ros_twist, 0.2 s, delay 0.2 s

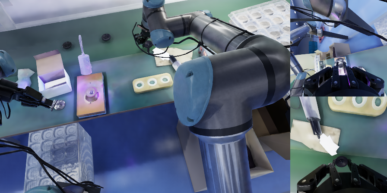R 745 137 52, 27 13 -95, -44 90 0, 49. L 334 467 112, 3 -81 -58, -2 58 -82, 20. Camera 40 29 751, 49 10 -86, 13 -99 -4

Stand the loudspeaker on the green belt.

right_twist: {linear: {x: 0.059, y: 0.008, z: 0.001}, angular: {x: -0.01, y: 0.01, z: 0.01}}
right_gripper: {position: 0.009}
left_twist: {linear: {x: 0.014, y: -0.044, z: 0.013}, angular: {x: -0.30, y: 0.01, z: -0.05}}
left_gripper: {position: 0.000}
